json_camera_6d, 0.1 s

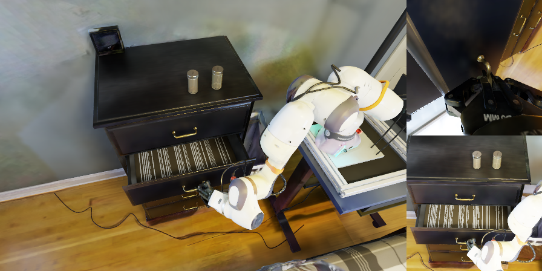R -25 244 1078, -62 -16 77, 12 94 30, 9. Camera 658, 2 -61 -79
{"arm": {"position": [-0.025, 0.244, 1.078], "rotation": [0.773, -0.284, 0.567, 0.124, 0.945, 0.304], "gripper": 0.009}}

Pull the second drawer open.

{"arm": {"position": [-0.012, 0.275, 1.053], "rotation": [0.785, -0.298, 0.543, 0.121, 0.933, 0.338], "gripper": 0.000}}
